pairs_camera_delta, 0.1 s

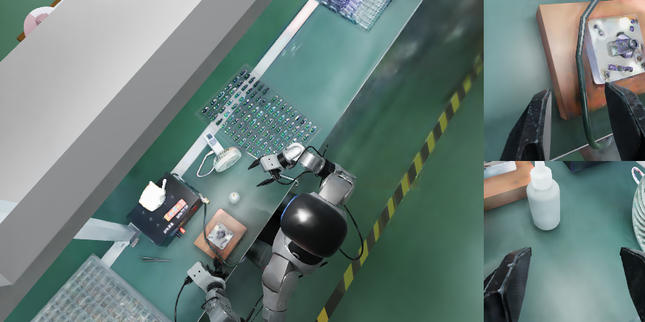R 45 54 1160, -80 49 36, -42 -87 25, 60. L -96 329 1080, -17 -41 90, 71 -68 -17, 33. Camera 1213, 0 -26 -97

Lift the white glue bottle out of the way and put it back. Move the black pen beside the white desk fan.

R: position x=-17 y=+33 z=+3 rotation rx=-0.1 ry=-3.6 rz=-6.2 grip=-2 | L: position x=+17 y=+0 z=+19 rotation rx=-0.6 ry=+3.5 rz=-1.5 grip=-9
